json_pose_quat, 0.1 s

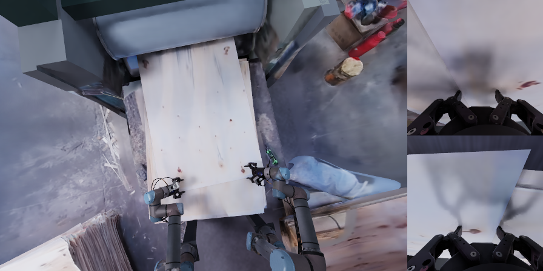R 552 -258 114, 7 65 -76, -100 5 -5, 88. L 552 240 114, -4 -64 -77, 99 -13 5, 88. Camera 778 36 1390, 10 -2 -99, -21 -98 0
{"right": {"position": [0.552, -0.258, 0.114], "rotation": [0.266, -0.651, 0.676, 0.221], "gripper": 0.088}, "left": {"position": [0.552, 0.240, 0.114], "rotation": [0.243, 0.713, 0.612, -0.239], "gripper": 0.088}}

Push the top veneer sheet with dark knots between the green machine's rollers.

{"right": {"position": [0.569, -0.259, 0.113], "rotation": [0.265, -0.652, 0.675, 0.221]}, "left": {"position": [0.569, 0.237, 0.114], "rotation": [0.242, 0.714, 0.612, -0.239]}}
